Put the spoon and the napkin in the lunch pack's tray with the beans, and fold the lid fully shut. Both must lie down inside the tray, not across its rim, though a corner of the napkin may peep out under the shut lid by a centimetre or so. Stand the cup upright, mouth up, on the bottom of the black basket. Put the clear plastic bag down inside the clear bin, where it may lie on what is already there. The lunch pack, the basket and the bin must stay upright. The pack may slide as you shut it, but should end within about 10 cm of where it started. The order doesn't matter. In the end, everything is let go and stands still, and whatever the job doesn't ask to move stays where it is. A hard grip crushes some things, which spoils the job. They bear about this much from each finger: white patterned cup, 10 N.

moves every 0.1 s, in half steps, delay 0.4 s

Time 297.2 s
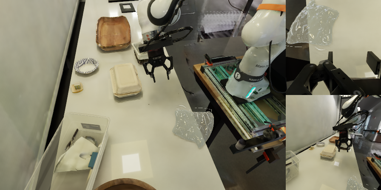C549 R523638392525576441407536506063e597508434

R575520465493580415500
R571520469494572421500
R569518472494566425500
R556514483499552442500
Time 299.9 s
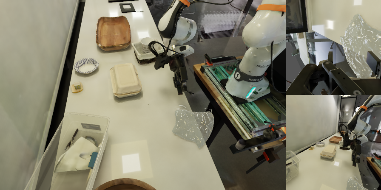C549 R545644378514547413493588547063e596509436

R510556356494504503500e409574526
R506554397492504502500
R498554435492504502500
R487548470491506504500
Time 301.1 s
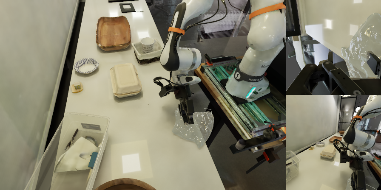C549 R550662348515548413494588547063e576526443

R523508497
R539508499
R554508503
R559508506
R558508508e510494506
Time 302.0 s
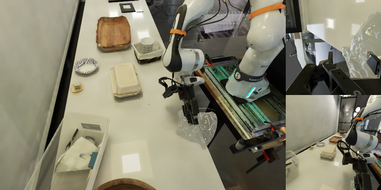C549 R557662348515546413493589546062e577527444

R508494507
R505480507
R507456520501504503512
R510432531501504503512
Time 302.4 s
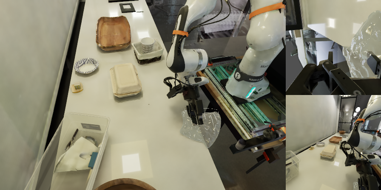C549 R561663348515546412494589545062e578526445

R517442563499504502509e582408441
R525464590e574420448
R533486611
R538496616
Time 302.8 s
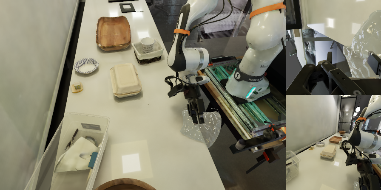C549 R561660349514546412492589545075e581522443

R534498607
R529498595
R521494567
R515492546495500501500
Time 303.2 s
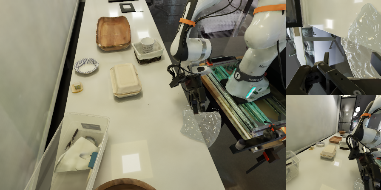C549 R564657364513548414493587548075e590514440

R508488523495498501500
R502486508495498501500
R501486503495498501500
R500486500495498501500
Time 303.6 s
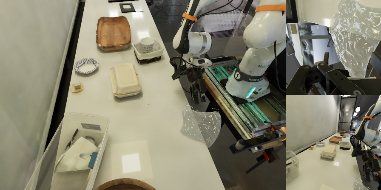C549 R568659376512549414494587548075e594513441

R500486500495498501500
R500486500495498501500
R499488502
R496492502
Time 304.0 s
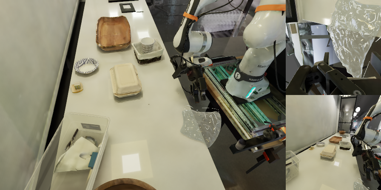C549 R569659377513549414494587548075e594513441

R496496502
hold
hold
hold
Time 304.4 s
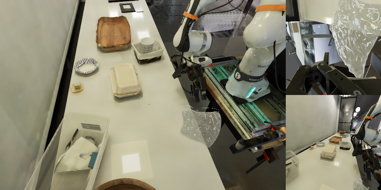C549 R569658377513547413494588547075e595512441

hold
R499510497
R500518496
R499542490497500501500
R497566485496500500500
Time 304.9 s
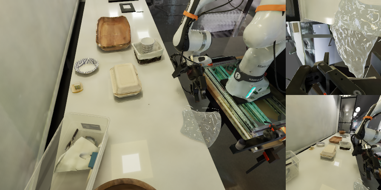C549 R569657378513547413493588547075e595512441

R496594475494500499500
R495614465492502498500
R497604448492502498500
R501586434492502498500e425618563
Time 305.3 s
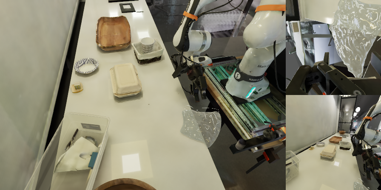C549 R569659378513547413493588546075e594514443

R504560424e436592535
R502542423
R501528429
R501520434
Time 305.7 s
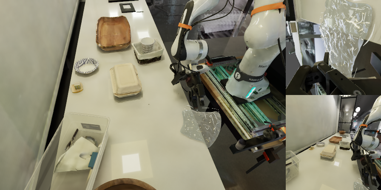C549 R570671374514544411493590543075e586527454

R498516446
R501514457
R501514470505504499460
R501512478505504499460
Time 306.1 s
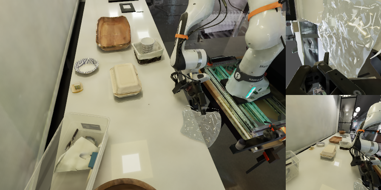C549 R571675366514542410493591541075e580536457

R503510483505504499460
R502510485504502498460
R503508486504502498460
R503508486504502498460
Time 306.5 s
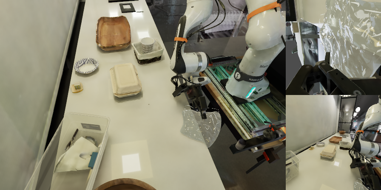C549 R571675362514542410492591541066e578538457

R503512490505502499466
R501518498507502499469
R500518504507502499469
R498518508507502499469
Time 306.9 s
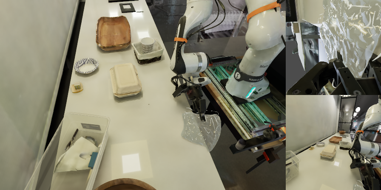C549 R571675360514541410493591540032e578538457

R498518508509500500490
R497518510509500500490
R497518510509500500490
R499518511509500500490
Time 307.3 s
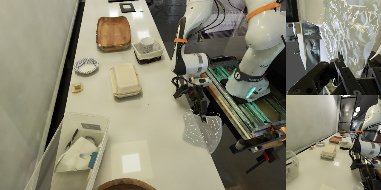C549 R571674358513540409493592540032e577539457

R499520511509500500490
R499520511509500500490
R499520511509500500490
R499520511509500500490
R499520511507500499490
R499520511507502499490
R499520511507502499490
R499520511509500500490e494502494
R498514512509500500490
R498508512509500500490
R496488511510500499490
R493472512510500499490
R490444513510500499490
R488424516508500498471
R471388514509502496473
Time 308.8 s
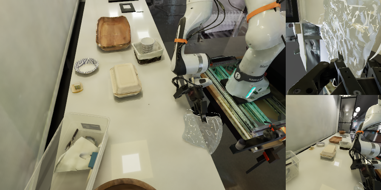C549 R571674358513540409493592539031e578538457

R459360511509502496476
R453342510512500495480e623300280
R459336511515496495487e640308202
R472352512518494492488
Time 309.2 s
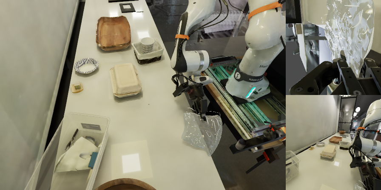C549 R568666356512541409492591540020e582529451

R474376525526494494488
R481420542533496498488
R479452553537498500490
R488476546532498500490
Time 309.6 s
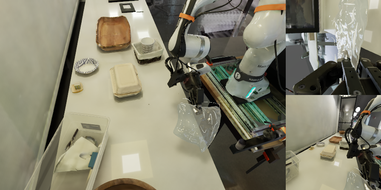C549 R557639350511533406493594533013e595510431

R500482525521498496490
R507486511510498494490
R509488505504500493490
R509488500499502493490
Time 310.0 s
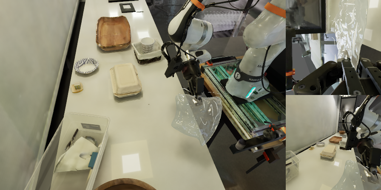C549 R553630353511541409492591540013e606500403

R510488499498502492490
R507490499498502492490
R505494503
R503496502
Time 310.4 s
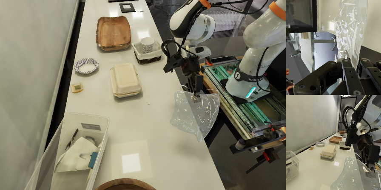C549 R553629355512548413490588547013e611500390

hold
hold
hold
hold
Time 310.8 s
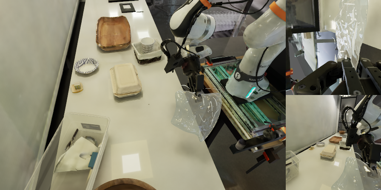C549 R554628355513546412493589546013e612500389

hold
hold
R489498496
R475496491
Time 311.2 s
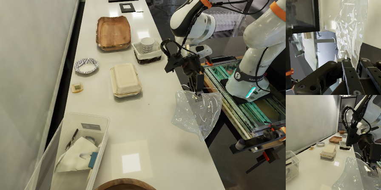C549 R554628355513547412493589546013e612500389

R439488477
R406480463
R368472445502500501490
R343464436
R328458430
R319452427492502502490
R314452422487504502490e369568681
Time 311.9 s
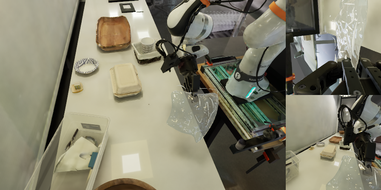C549 R547627353513548413494588548012e610500392

R313460421486504501490e361584642
R313474424489504499490
R312486425492504498490
R311494427494506499490
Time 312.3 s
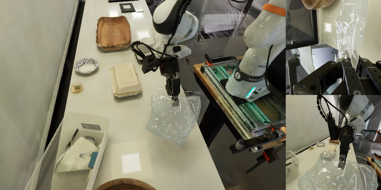C549 R523620343513552416492585552012e598503411

R309502428496506500490
R306510429497506498490e365616483
R303516429497506498490e367622459
R302522431498506499490
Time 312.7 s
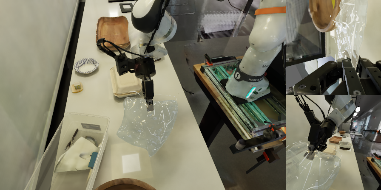C549 R502615334512550414493586550012e584511422

R308526430
R312534434
R314546438497504498490e391684396
R358580454497504498490e414668405
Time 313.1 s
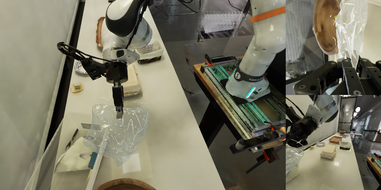C549 R476613325510550414494586550012e568524421

R403610463
R442624469
R463628476495502497490
R470628483
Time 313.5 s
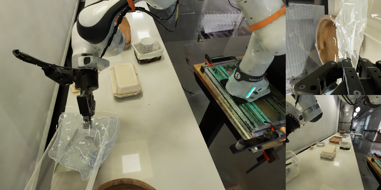C549 R450615316508551415494586551012e554542410

R475628488e477606455
R478618490e484596456
R482606487
R486588485497500505490
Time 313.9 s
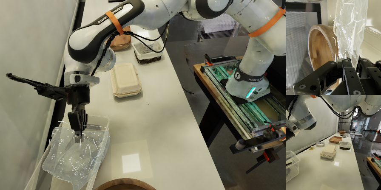C549 R446631312509551414497586551012e548556402

R488576489497500505490
R490562494495500504490
R491552495
R491542495e498542478
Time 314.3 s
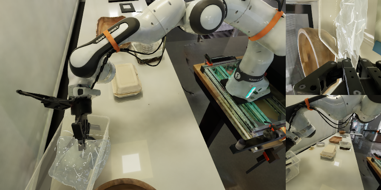C549 R444644311509551414497586551012e546565399

R491534495e500534479
R492530493
R492528493
R494528494
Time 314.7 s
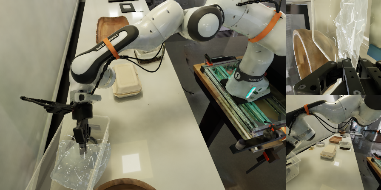C549 R444648311509550414497586550012e545570397

R495530497
R497528498
R497522498
R497510498
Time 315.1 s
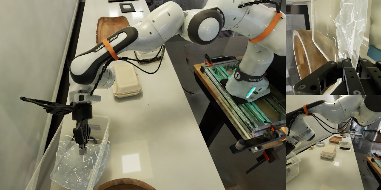C549 R444649311509550414497586550012e545571396

hold
R498494499
R500494500
R502496501
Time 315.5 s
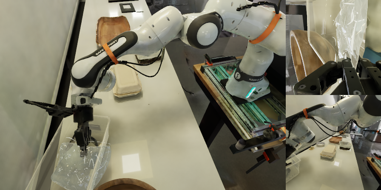C549 R443653310509549414496587549012e545574395

R503498502
R503500502
R503500502
R503500502
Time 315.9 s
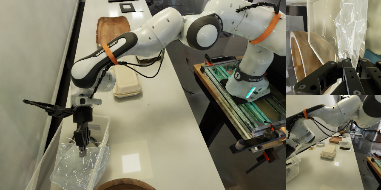C549 R443652310508549413495587549012e545575395

R503500502
R503500502
R503500502
R503500502
R503500502
R503500502
R503498502
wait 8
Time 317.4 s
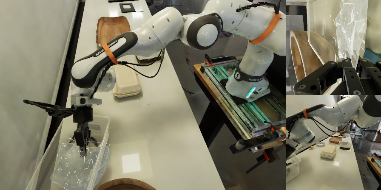C549 R443652310508549413495587549012e545574395

hold
R498502499500500500540
R498500499500500500540
R498500499500500500539
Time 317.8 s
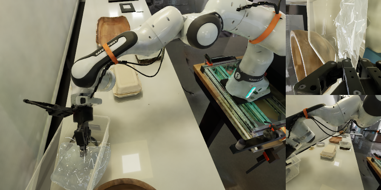C549 R443652310509549413495587549012e545574395

R498500499502500501529
R498500499502500501520
R498500499502500501510
hold
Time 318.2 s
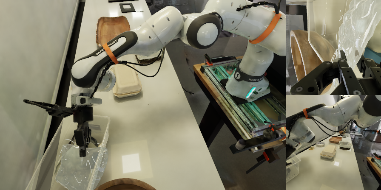C549 R443652310509549413496587549028e545574395

hold
hold
hold
hold
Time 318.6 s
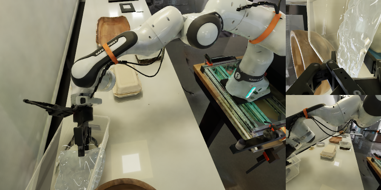C549 R443652310509549413496587549053e545573395

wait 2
R497502505504500500500
R498500512506500501500
R496492528515500502500
R495488541524500502500
R504460558530498503500
R511434569533496503500
R524400576533492503500e532366497
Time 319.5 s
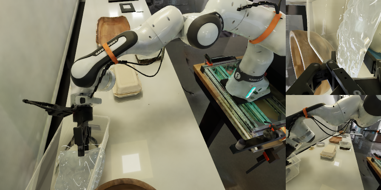C549 R443652311508551415495586551053e545571395

R534380582530490503500e540358498
R543376575523482499500
R544380564514478499500
R540416551509480496500
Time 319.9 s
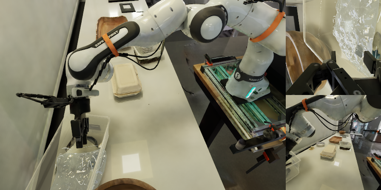C549 R441644320507563423493577563053e547562395

R534452538505482496500
R528486520503488495500
R521504507500490496500e499504495
R515512502499492497500e498508492
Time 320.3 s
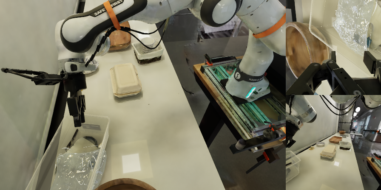C549 R443626329510571430487571570053e551549395

R512508495499494497500
R509502489496494500500
R510498487494494499500
R506498490494494499500
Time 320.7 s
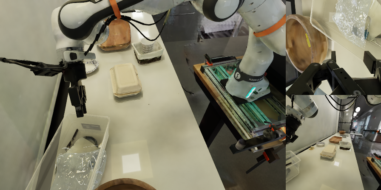C549 R445621334514573433485568572053e552546396

R502500497495496501500
hold
R497504498
R498506499
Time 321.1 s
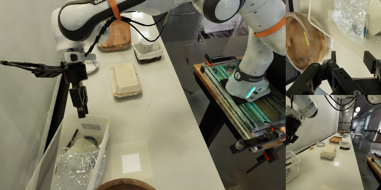C549 R447621333516573433485569571053e552546395

R498506499
R498504499
hold
hold
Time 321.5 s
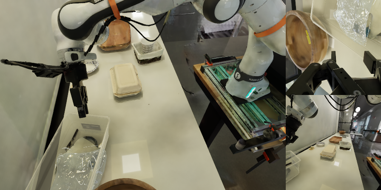C549 R447621333516572432483570570053e552546395

hold
hold
hold
hold
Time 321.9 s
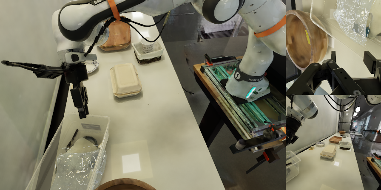C549 R447622333516572432483570570053e552546395

hold
hold
hold
hold
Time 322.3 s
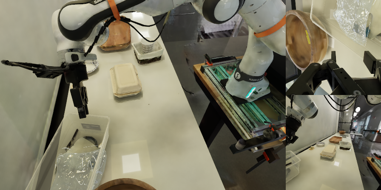C549 R447622333516572432483570570053e552546395

hold
hold
hold
hold
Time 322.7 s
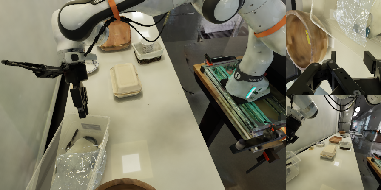C549 R447622333516572432483570570053e552546395

hold
hold
hold
hold
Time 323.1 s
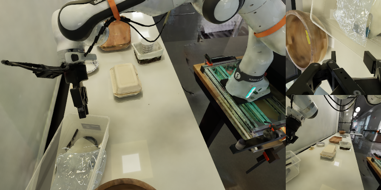C549 R447622333516572432483570570053e552546395

hold
hold
hold
hold
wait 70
done
